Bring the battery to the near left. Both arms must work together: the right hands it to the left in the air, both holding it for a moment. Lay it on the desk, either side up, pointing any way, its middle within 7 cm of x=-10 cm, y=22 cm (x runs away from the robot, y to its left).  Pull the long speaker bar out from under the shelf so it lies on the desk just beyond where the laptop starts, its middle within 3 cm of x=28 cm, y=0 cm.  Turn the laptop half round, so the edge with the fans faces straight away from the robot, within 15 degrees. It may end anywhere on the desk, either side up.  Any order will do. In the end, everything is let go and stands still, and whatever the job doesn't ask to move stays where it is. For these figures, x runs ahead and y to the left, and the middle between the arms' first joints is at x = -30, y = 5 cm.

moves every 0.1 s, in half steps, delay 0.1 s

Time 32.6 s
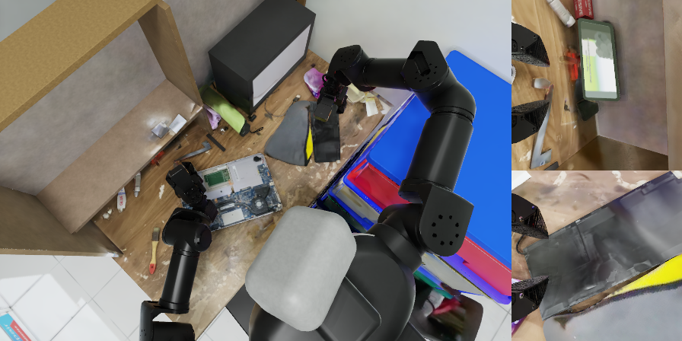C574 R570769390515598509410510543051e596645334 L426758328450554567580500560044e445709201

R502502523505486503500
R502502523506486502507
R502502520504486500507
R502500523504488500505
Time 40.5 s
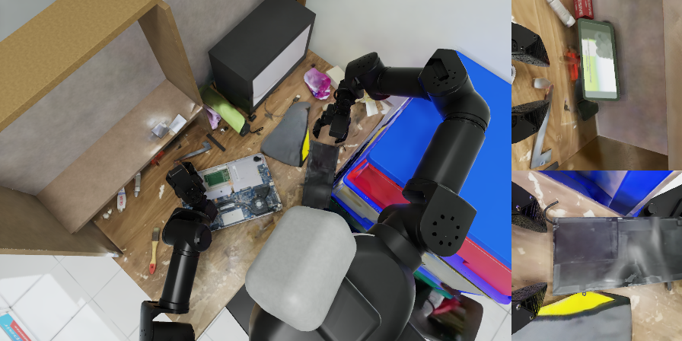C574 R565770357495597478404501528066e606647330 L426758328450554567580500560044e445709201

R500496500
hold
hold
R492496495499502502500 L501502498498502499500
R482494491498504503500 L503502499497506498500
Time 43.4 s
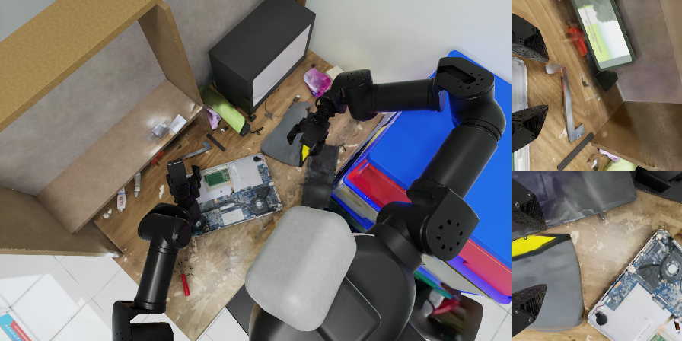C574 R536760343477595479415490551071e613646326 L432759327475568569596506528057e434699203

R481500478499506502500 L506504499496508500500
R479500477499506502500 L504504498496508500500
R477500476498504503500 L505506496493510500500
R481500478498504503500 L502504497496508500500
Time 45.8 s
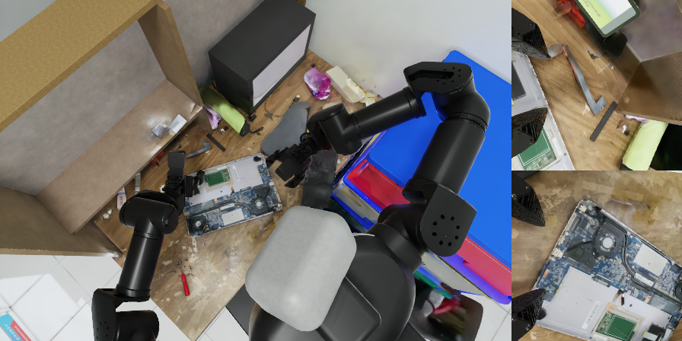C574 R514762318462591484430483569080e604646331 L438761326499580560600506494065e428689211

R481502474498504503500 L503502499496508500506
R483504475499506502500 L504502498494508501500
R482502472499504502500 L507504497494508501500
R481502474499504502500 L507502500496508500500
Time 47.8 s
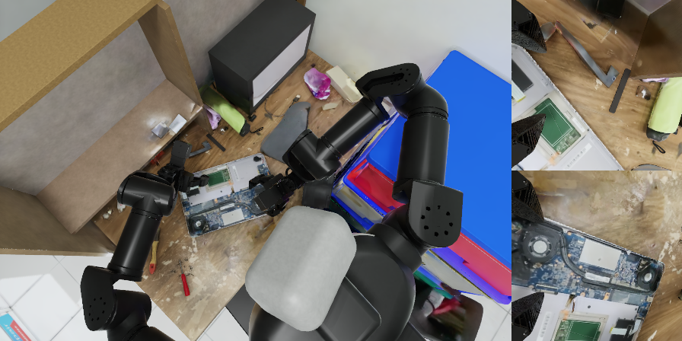C574 R496764297451587490446479581088e584653337 L443763325517589543593500463079e426678223

R488504481499502502500 L501502498494508501500
R490502486 L504502498496506500500
R491502487500502500500 L506502499494510498500e508496514
R490502489500504500500 L508504498491514499500
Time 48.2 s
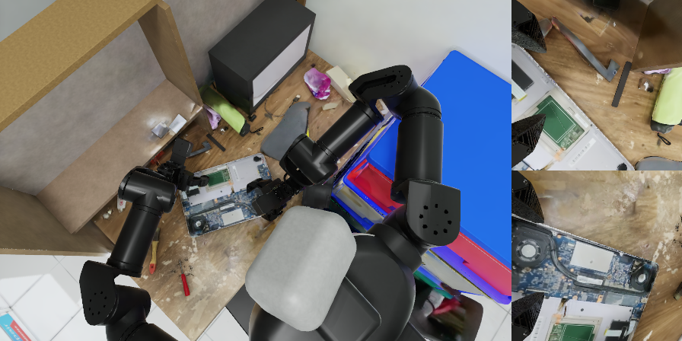C574 R494764294450586491447479582088e581655337 L444763324520590539590499457079e427675225

R491502487 L512502500491514499500
R492502490499502502500 L510502499493514500500
R494502494 L503502499494508501500
L504504498493510500507
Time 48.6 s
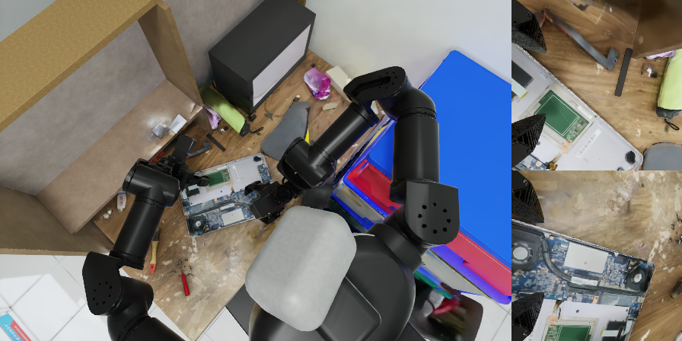C574 R492764291450586491449478583088e579656337 L446763324524592532586496449079e429673230

L509504496491516499507
L508504498491516499506
L507504497493514500500
L504504498493514500500
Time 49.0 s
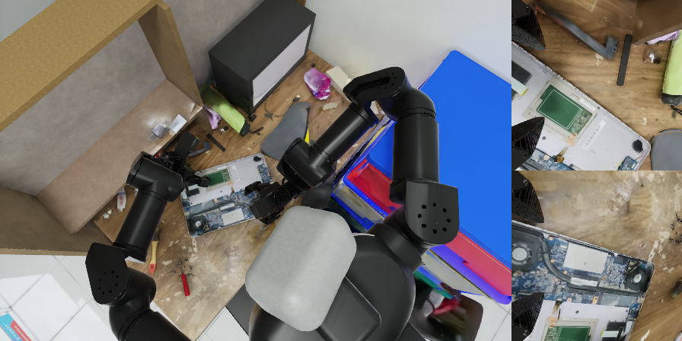C574 R492764291449586491449478583088e579657337 L448764324528593524580492440086e431671234

L508504498491514499500
L508502498491514499500
L508502498493514500500
L506504499493514500506
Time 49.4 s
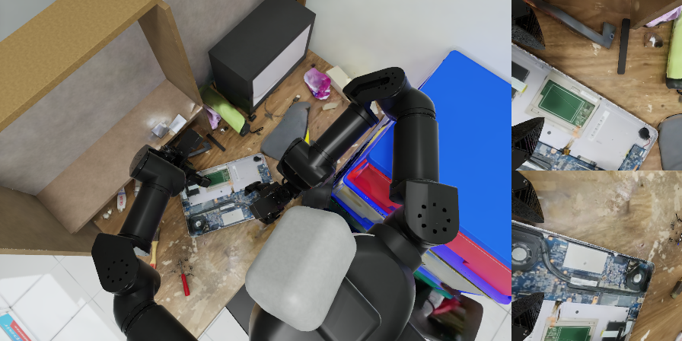C574 R492764291449586491449478583088e579657337 L449764323531594516573487433086e434669238

L507504497491514499506
L506504499493510500505
L503502499494508501500
L504502498496508500500
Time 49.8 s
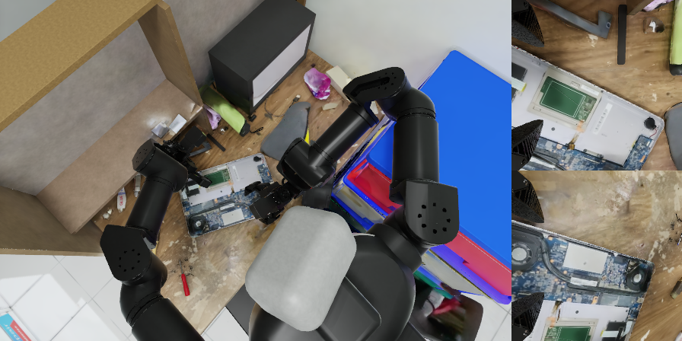C574 R492764291449586491449478583088e579657337 L451765323532594508567484427092e438668242

hold
hold
hold
hold
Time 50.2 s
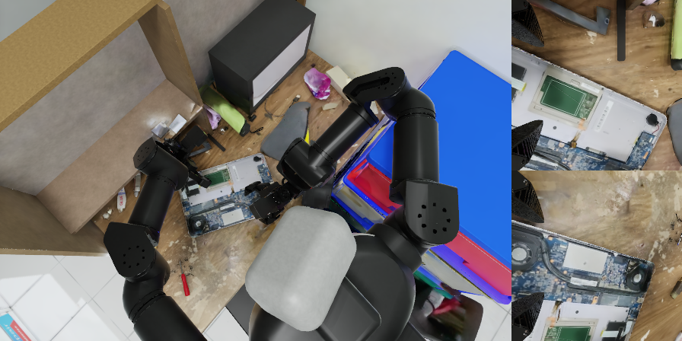C574 R492764291449586491449478583088e579657337 L451765323532594506565483426092e440668243

hold
R502508501 L503510499
R504518500 L506518499
R507522500 L508522495
R507518500 L506518494
R503514499 L502516497
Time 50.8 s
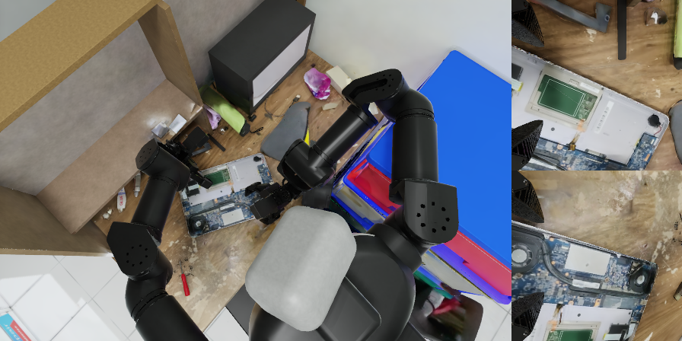C574 R493767291449586491449478584088e578658337 L452767323532594506565483426092e441670244

R503516499 L503518499
R503516499 L503518499
R503516499 L501516498
R502514501 L501514498
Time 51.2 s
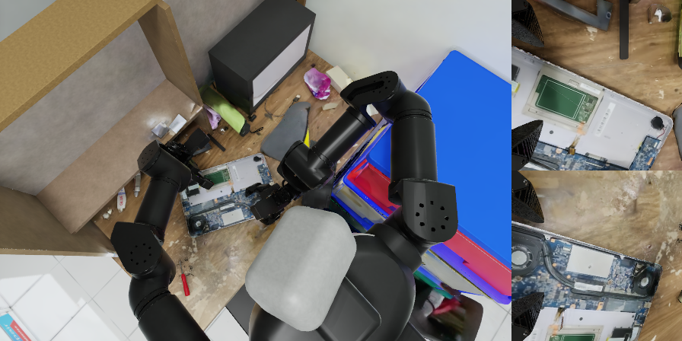C574 R493770291449586491449479584088e578660337 L452770323532594506565483426092e442671244

R502512501 L502514497
R503508499 L504510498
R503508499 L501510498
R503510499 L501512498
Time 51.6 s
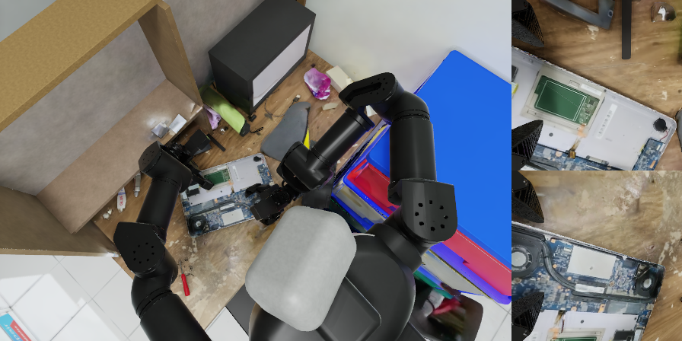C574 R493772291449586491449479584088e577661336 L452772323532594506565483426092e443672244

R503512499 L502514497e507518497
R503512499 L502514497e508518498
R502512501 L509512501
R503510499 L504510500
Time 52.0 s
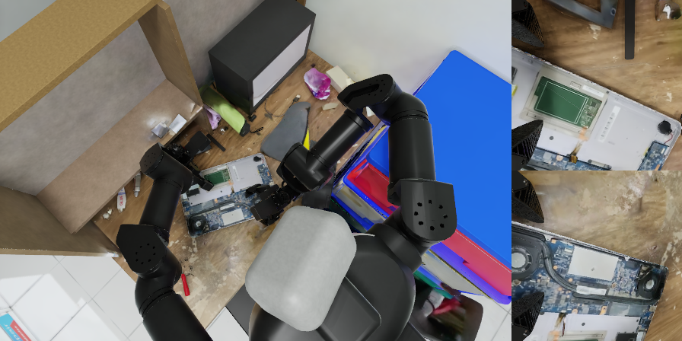C574 R493774291449586491449478584088e577662336 L452774322532595506565483426092e444674244

R503508499 L503510499
R503508499 L503510499
R502508501 L503510499
R504510500 L504508498
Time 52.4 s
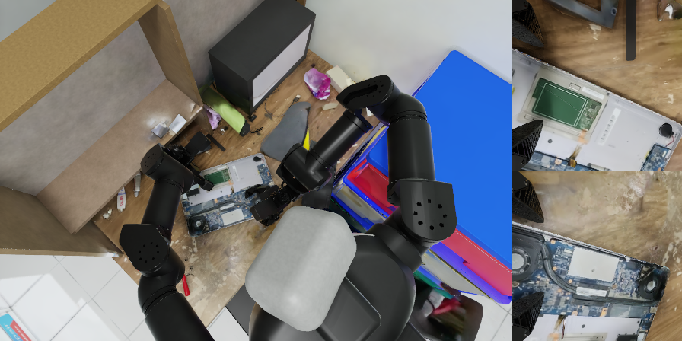C574 R492775291449585491449478584088e576663336 L452776323532595506565483426092e445675245

R506508502 L502506497
R508508503 L501504498
R509508501 L501504498
R509508501 L504504498
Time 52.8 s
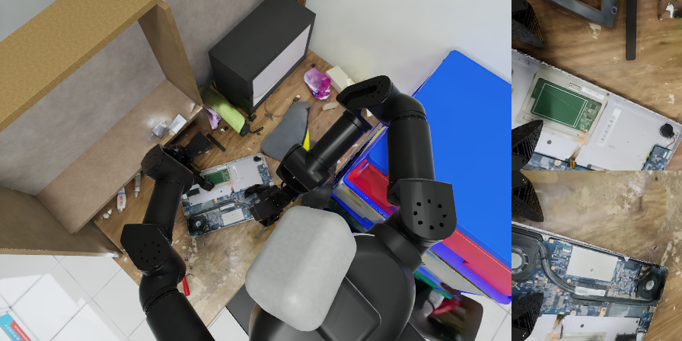C574 R492775291448585491450478584090e576663336 L452776323532594506565483426092e446676245

R509508501 L504504498
R509508501 L504502498
R509508501
R509508501
R509508501
R509508501
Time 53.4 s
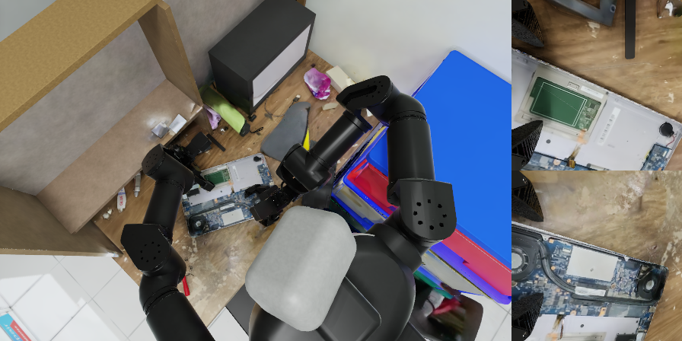C574 R492775291448585491450478584090e576663336 L452776323532594506564483425092e446676245

R507500507 L500496493
R505490510 L502490489
R502492515 L503490488
R496494514 L501492491
R495498518502502501500 L500492496
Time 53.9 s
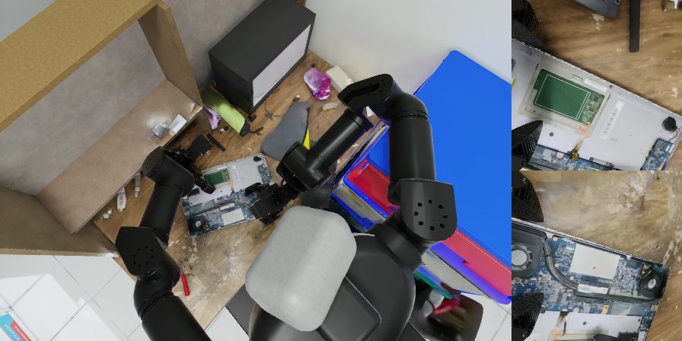C574 R492774292450586491449479583089e577662336 L453776320532594505565482426093e442676243

R493498522 L503494495
R493498522506498502500 L500496486498498499500
R491496525507492500500 L496496476498494496500
R493496526507494500500 L498496480499496494500
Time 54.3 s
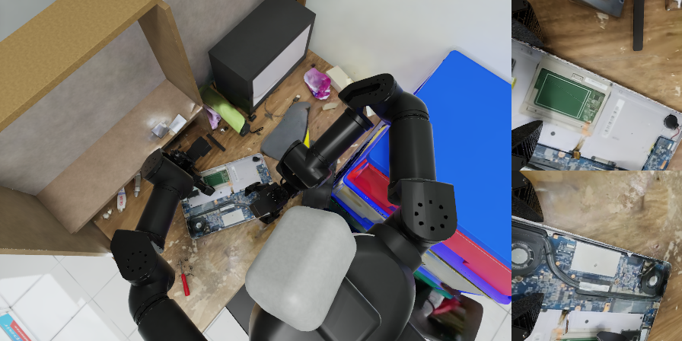C574 R492774293450586489447480583089e577661336 L452776318532595506566483427093e439675240

R493496526509494501500 L498498480499496494500
R494498525507490500500 L499498476499494494500
R494498525507488500500 L496498469499492494500
R494498525507490500500 L497498472499494494500e476514466
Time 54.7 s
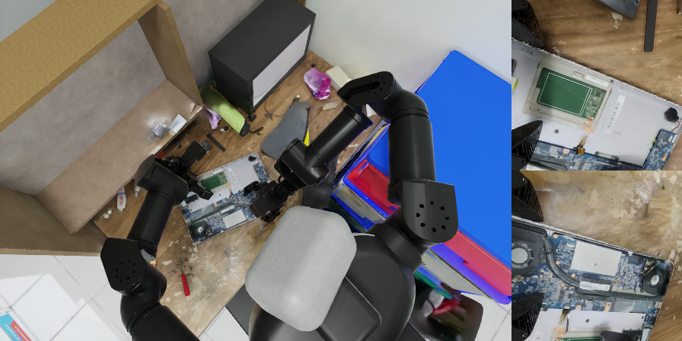C574 R493774293453587487441480578090e576659337 L450775314534594508569481430093e435676235

R494498525507490500500 L498500470499494494500e479514466
R494498525507488500500 L501500468500492493500
R493498526507488500500 L499500464499490494500
R492498528508488498500 L499500464499490494500
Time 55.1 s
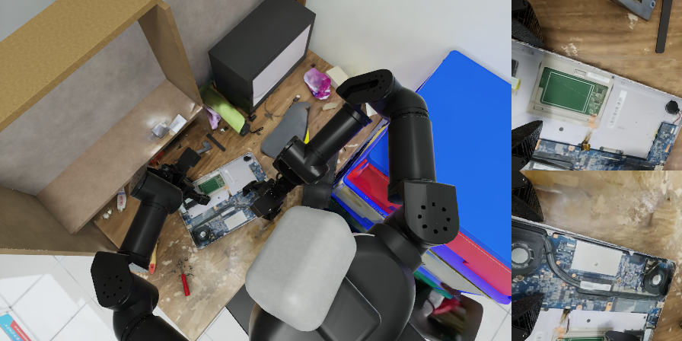C574 R493774293455588483434480572090e574657337 L448775309535593511572481433093e430677229

R493498526507490500500 L502500471499494494500
R490498527507490500500 L504500472499494494500
R490498527507488500500 L506500468499492494500
R489498529509488501500 L504500464499492494500
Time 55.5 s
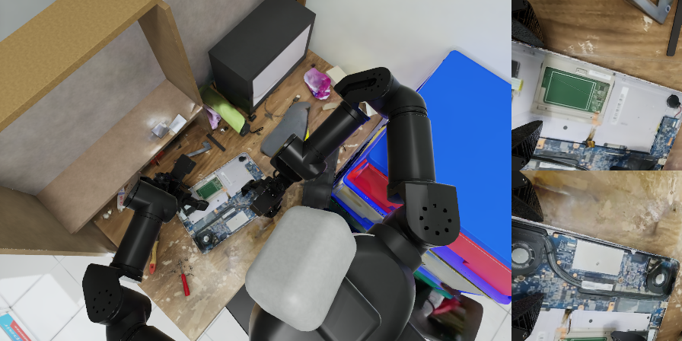C574 R493774294459589481427481565090e573655337 L447775304536592514576480438093e426678222

R490498531509488501500 L505500463497492493500
R489498529507492500500 L508500472496494495500
R488498530509492501500 L510500473498494496500
R488498530509488501500 L510500469499492494500
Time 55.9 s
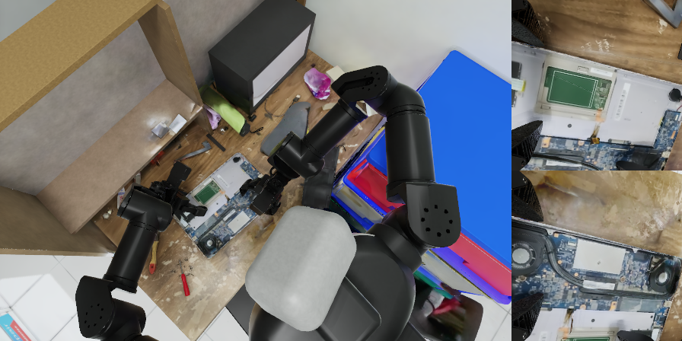C574 R493774295462590479421481558090e571654338 L445775299536592516579479443093e423679216

R487498532509486501500 L511498464500492493500
R486496534510486499500 L511500464499492494500
R500500500500500500500 L500500500500500500500
R500500500500500500500 L500500500500500500500
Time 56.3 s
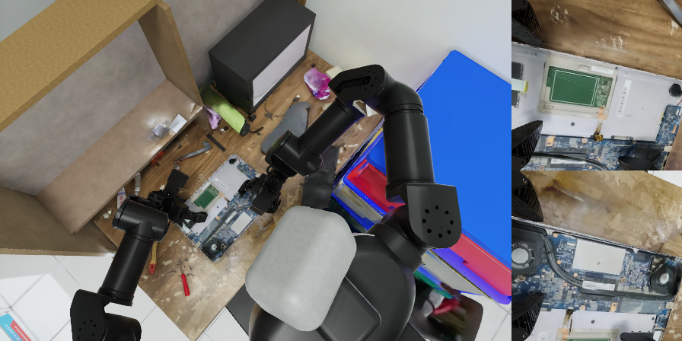C574 R493774295465591477417482552090e569653338 L445775294537591519582477447093e421680210

R502498497 L504498500
R498498503 L501496498
hold
hold
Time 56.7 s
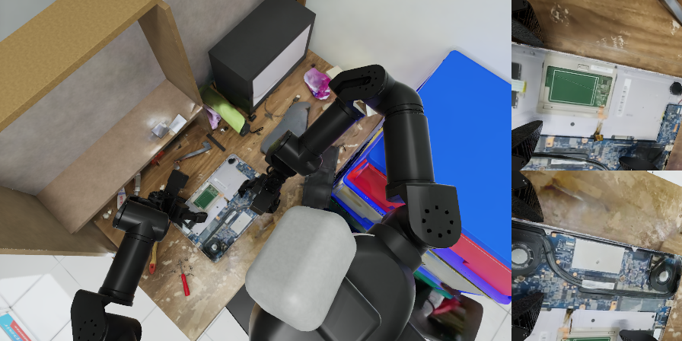C574 R493774295465591476416481551089e569653338 L445775294537591519582478447093e421680210

R502500508504502500500 L500492504500502500500
R499500513506504502500 L497488508502504501500
R495500516506504502500 L501490506503504499500
R491498518 L505496503
R489498521506496502500 L504498490499498497500
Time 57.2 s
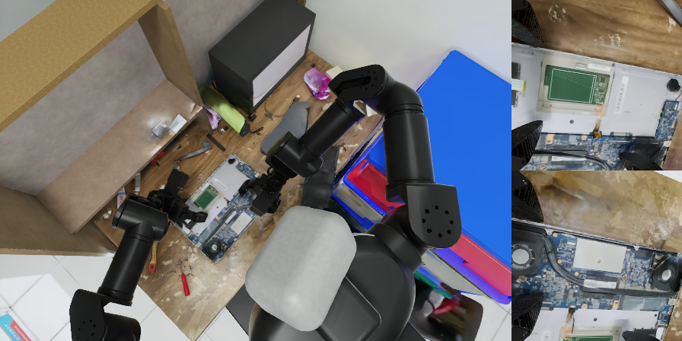C574 R493774295465591478417480552089e569653338 L446774294538591519581478446093e421679209

R486496526506492502500 L507500481499496497500
R485496531506488502500 L508500472499492497500
R484498533509486501500 L510500466498490496500
R485498531509486501500 L511500467499490494500
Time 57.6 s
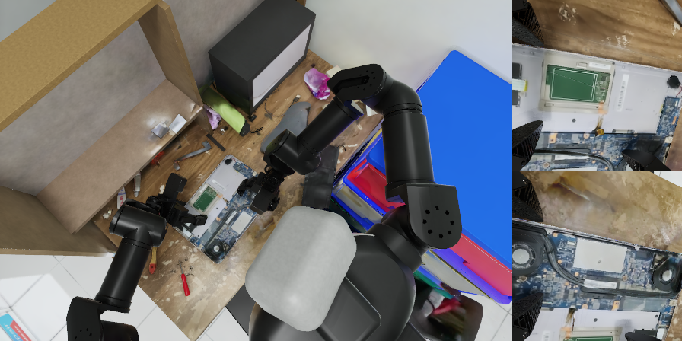C574 R493774297468592477413481545089e567651338 L445773291537591521583478450093e420680205

R484498533509486501500 L515500469499490494500
R482496532509484501500 L518500468499488494500
R481496530509484501500 L519500467499488494500
R483496527509490501500 L517500473500494496500
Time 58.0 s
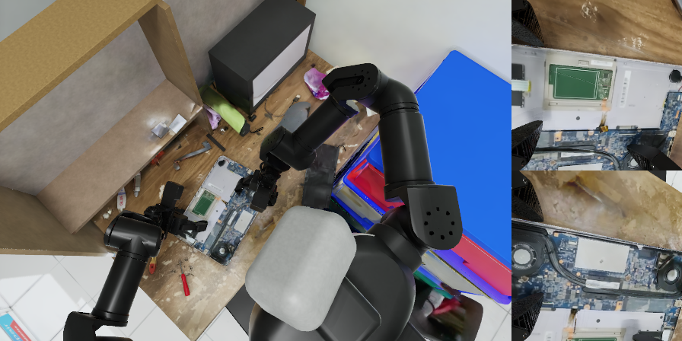C574 R492774299472593476408481533090e564650338 L445773285536590524588476458093e419681198

R481496526508488503500 L520500475500494496500
R481496526508484503500 L524500473499490494500
R478496531511484502500 L525500468499488494500
R479496529508488503500 L522500476499492494500
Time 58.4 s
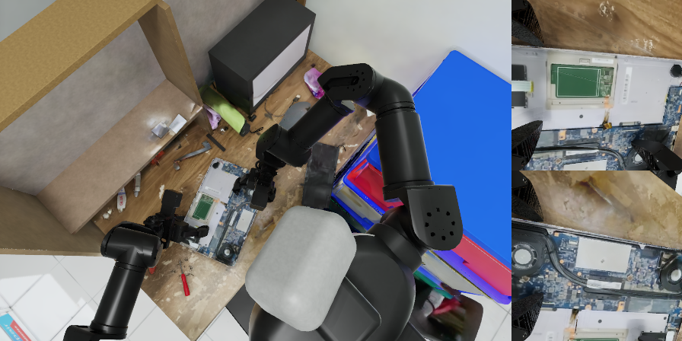C574 R491775301476594476404481523090e561649337 L446773281534590528591476465093e419682192

R477494528508488503500 L525500476499492494500e509518475
R477494526509484501500 L530500474499490494500e512520470
R476494527511482502500 L533500471497488493500
R478494524507490504500 L528500478497492493500
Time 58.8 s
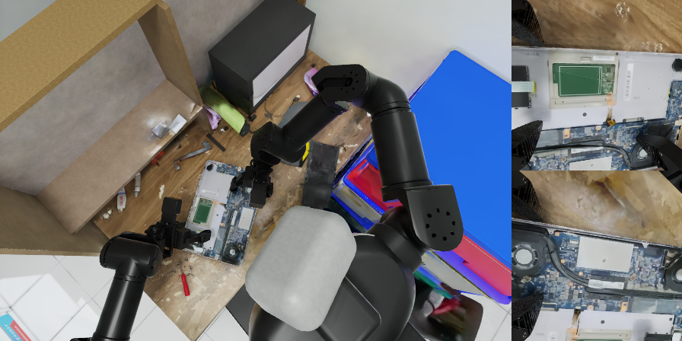C574 R489775303480595477402482511090e557648337 L447773276532590530593476473093e420684185

R476494523507490504500 L532498480499492494500
R474494522508484503500 L535498475499490494500
R472494522510480504500 L539498472499488494500
R476494520507490504500 L531498484499494494500
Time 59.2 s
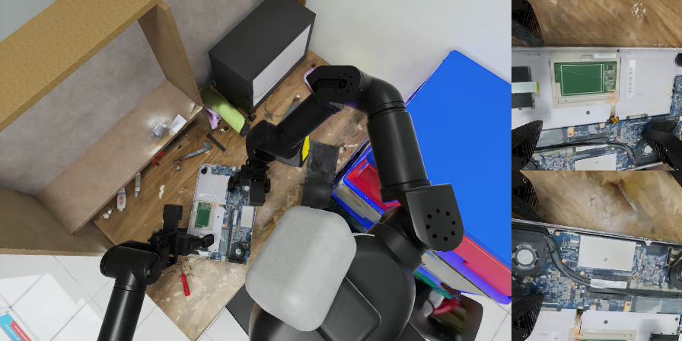C574 R487775306483596478402482499090e554647336 L450773272530590532595475482093e422686180

R477494518507490504500 L535498486500494493500
R472494518507484504500 L540496482499488494500
R467494522508480505500 L542498479499486494500
R466494521508480505500 L545498481498486492500
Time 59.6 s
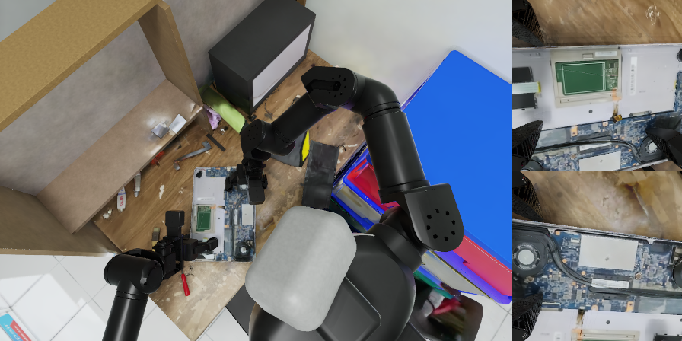C574 R485775308485597479402482488090e550647335 L452773268527590534596475491093e423687176

R467494515507480504500 L546496484498486492500
R468494513507482504500 L545496486499486494500
R466494512507482507500 L548496488499486494500
R467494507506480506500 L549494490497486493500
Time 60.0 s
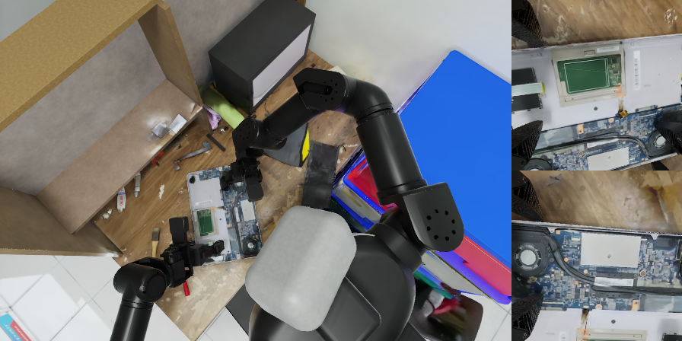C574 R481775311486597482405482473090e546647333 L457773264523591535597474503093e425689171

R467494507506482506500 L549494490498486492500
R467494507506482506500 L548494495500486493500e521522482
R466494502506478506500 L550494496499484494500e524524484
R467496503506480506500 L549494500500484493500
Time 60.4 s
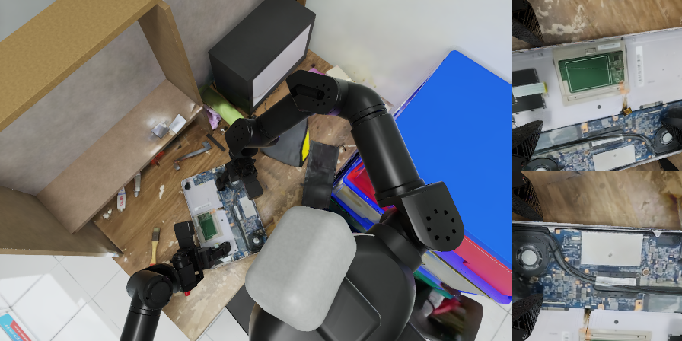C574 R477775313487598485411482459091e542647332 L462773261519592535595474516093e428691167

R466496502505482508500 L551494502498484492500
R465496499505480508500 L553492503498484492500
R463494498505482508500 L554492504498486492500
R464494494503482507500e490512494 L552494507498484492500
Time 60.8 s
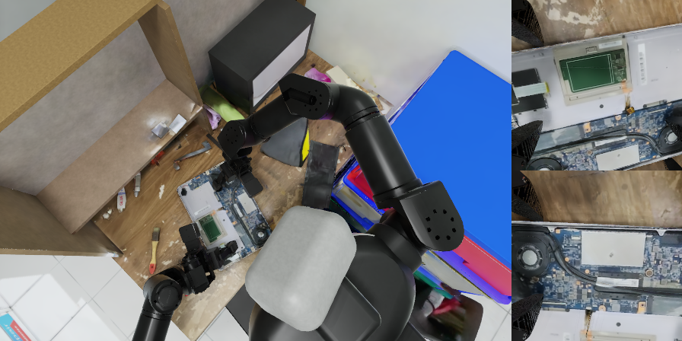C574 R473775315487598487418482446091e538647330 L468773260515593535592474529093e432694165

R469496490503478507500e492516495 L547494511498482492500
R465496488502480508500 L549492509498484492500
R459494490501482510500 L557492510498486492500
R459492486501482510514 L557492515498484492500
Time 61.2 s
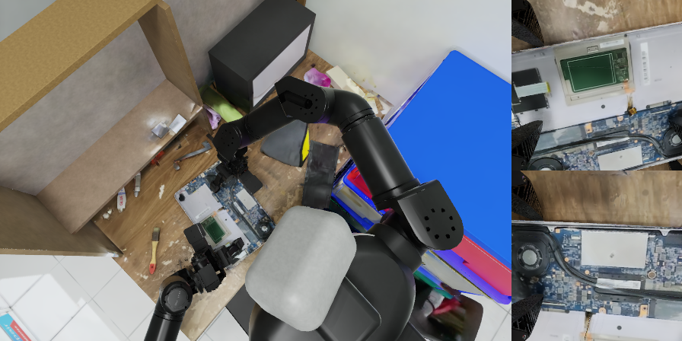C574 R470776316486598489427483434091e535649328 L473773260512594533587474542093e436698165

R466494483502480508500 L551492516498482492500
R468494480500480507500e493514496 L549492519499484490500
R472494477500480507500e498518496 L545492522499484490500
R470496476499482509500 L540492523497482493500
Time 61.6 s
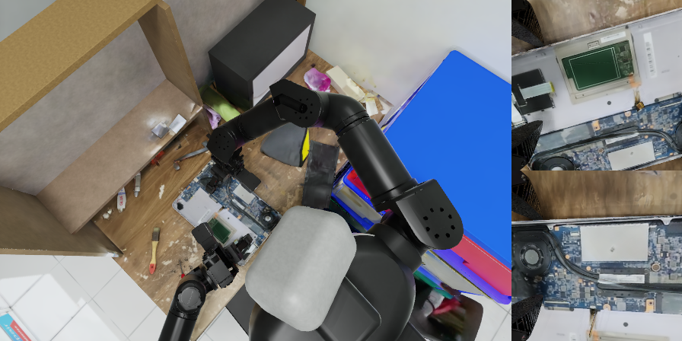C574 R465775317484598491438483423093e532650327 L480774262511594531580473554093e441703166

R474496477496488507500 L532492520499488494500
R473494476496486507500 L533492523500488493500
R478496474498482506500 L523492527499482494500
R472496473499482509500e498516496 L533492530500482493500
